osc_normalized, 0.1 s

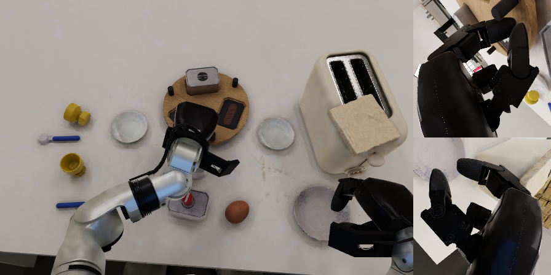R 195 -236 113, -5 26 -97, 99 16 0, 21, tips 5 71 130, 4 99 126, -40 44 61. L 375 27 37, 17 8 -98, -91 41 -13, 0, tips 0 -86 126, 1 -88 128, -41 -42 56. Camera 50 -8 677, 45 3 -89, 6 -100 0

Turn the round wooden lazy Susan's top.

[0.000, 0.000, 0.000, 0.000, 0.000, 0.000, 0.43, 0.000, 0.000, 0.000, 0.000, 0.000, 0.000, 0.000, 0.000, 0.000, -0.001, -0.014, -0.001, 0.000, 0.000, 0.000, 1.00, 0.000, 0.000, 0.000, 0.000, 0.000, 0.000, 0.000, 0.000, 0.000]
